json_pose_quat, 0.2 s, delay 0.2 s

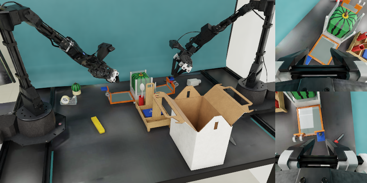R 243 -183 87, 4 55 -83, 100 -10 -1, 30. L 206 141 113, 37 -61 -70, -82 -57 7, 60. Camera -811 277 627, 84 -21 -49, -24 -97 0
{"right": {"position": [0.243, -0.183, 0.087], "rotation": [0.198, -0.710, -0.643, -0.209], "gripper": 0.030}, "left": {"position": [0.206, 0.141, 0.113], "rotation": [0.207, 0.824, -0.414, 0.328], "gripper": 0.060}}

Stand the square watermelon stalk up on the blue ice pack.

{"right": {"position": [0.238, -0.161, 0.120], "rotation": [0.101, -0.688, -0.664, -0.276], "gripper": 0.061}, "left": {"position": [0.203, 0.117, 0.111], "rotation": [0.287, 0.723, -0.496, 0.385], "gripper": 0.061}}
